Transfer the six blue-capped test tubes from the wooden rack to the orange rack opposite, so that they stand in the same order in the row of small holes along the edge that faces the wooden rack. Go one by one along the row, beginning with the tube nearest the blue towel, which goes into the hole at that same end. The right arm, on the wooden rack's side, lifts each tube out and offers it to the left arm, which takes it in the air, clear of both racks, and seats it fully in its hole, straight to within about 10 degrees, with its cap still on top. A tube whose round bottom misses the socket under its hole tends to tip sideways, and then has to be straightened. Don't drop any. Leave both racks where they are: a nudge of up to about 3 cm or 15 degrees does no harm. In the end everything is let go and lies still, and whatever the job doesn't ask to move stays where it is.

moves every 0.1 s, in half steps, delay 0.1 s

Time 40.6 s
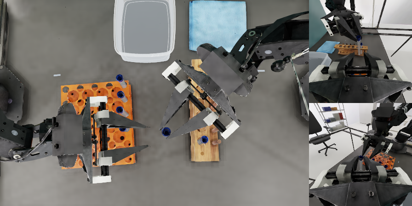C578 R499618259429526434432501573013 L491628257595530507508498400031

L504484501
L503486503
L503484503
L503486503
L502486501
L501486503
L501486503
L502484501
L502484501
L501484503
L501486503
L503482503
L501484503
L501484503
L511484504
L524482505
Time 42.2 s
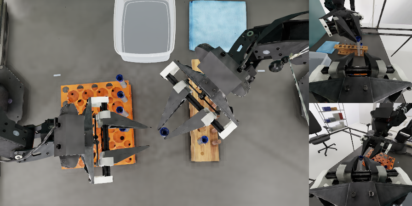C578 R499617259429526434432500573013 L492628257595530507508499400031

L538482506
L548482508
L544482508
L536480505
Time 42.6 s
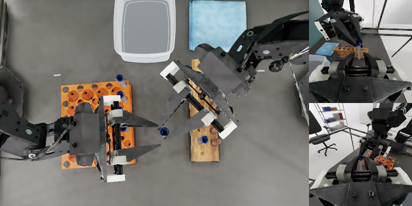C578 R499617259429526434432500573013 L499628258595530508508499400031

L522482504498502495468
L510482502495502496468
L505482504497500497482
L503480503497500497488
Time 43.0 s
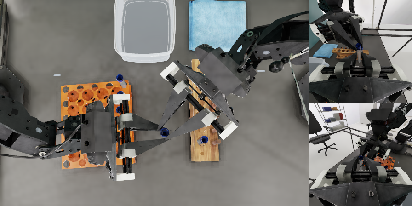C578 R499618259430526434432500573013 L501629258595530507507499400012

L503482503497500497488
L503480503496498494488
R501500503500500500515 L503480503496498494490
R499498502500500500515 L503478503496500494490
R500498500500500500512 L502480505
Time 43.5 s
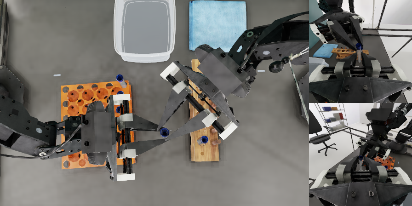C578 R499618259430526434432500573026 L501628258595530507507499400012

L503480503
R516504515 L502480505
R531510527499502497500 L501484503
R567528528 L483492500498500499490
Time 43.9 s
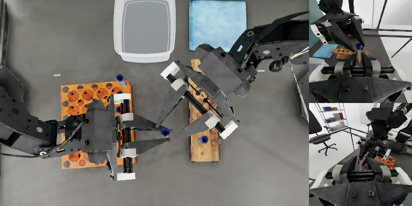C578 R502619262429526434432501574027 L501628259595530507507499400012

R597540520 L465500495
R618554504 L431508489500500500490
R625560496497500497500 L406508481
R598574495 L397514478501504498490
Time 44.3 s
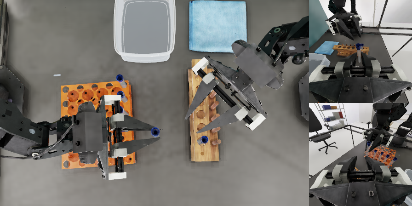C578 R520628263429527435432501574027 L490633257595532508508500400012

R569586492 L396522480
R539578493 L431524491
R520564497496500494500 L461528496
R512540496496500494500 L485516501
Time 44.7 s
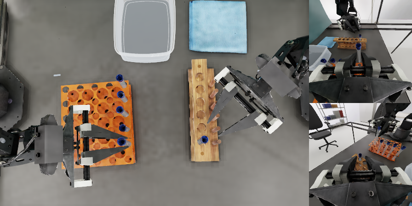C578 R525639263429526435433501574027 L480638256595531507508500400012

R511522498 L491508501
R511512498 L494500500
R511510498 L493498497
R510512495 L493496497
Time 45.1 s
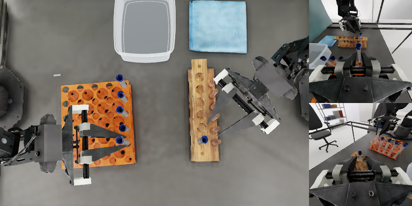C578 R525640264428526435433501575027 L479639256595531508508501400012

R510510495 L493496497
R511510494 L494496498
R510510495 L494496498
R512510496 L493496495
R510508495 L493496497
R511508494 L494496498
R511510494 L494498500
R510510495 L494496498
R503512486500498500500 L491508496501502503490
R496514477500496500500 L488520493505502504490
R488514465500494500500 L488538493
R481512461500494500500 L490550494
R479508466 L493554497
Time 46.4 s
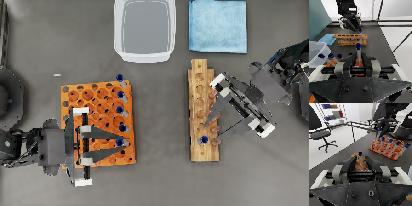C578 R523642260429526435433500574027 L479645255594533509508503400012

R484506470 L494554498
R491504484501498498473 L493540497
R498504489501496498473 L493528497
R503506493501496498486 L493512497
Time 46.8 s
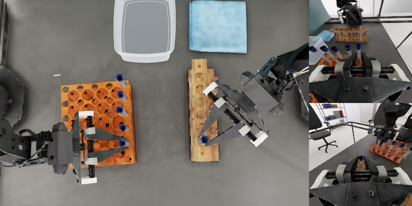C578 R520642257429526435432500574014 L479654255594532509508504400012

R505506493499496497487 L492504499
R505504491498496499487 L494500500497500501514
R507506494499498497487 L492500499499502502513
R507488494 L492498499497502501510
